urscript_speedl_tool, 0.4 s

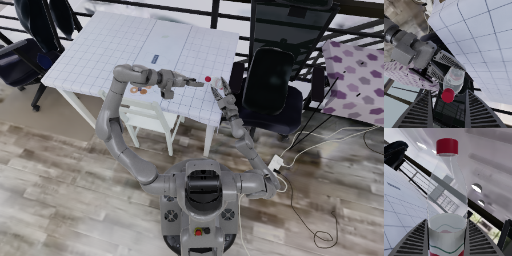R 142 939 811, -33 -12 94, 75 -64 18, 66. L 22 829 719, 75 55 37, -61 34 72, 59. Camera 1053, -1 88 47, 100 1 0

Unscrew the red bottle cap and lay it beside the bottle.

speedl(in_tool([0.008, -0.011, -0.007, 0.01, 0.02, -0.03]), a=5) # right
rq_move(200) # right
speedl(in_tool([-0.017, -0.016, 0.004, -0.39, 0.43, 0.64]), a=5) # left
rq_move(129) # left
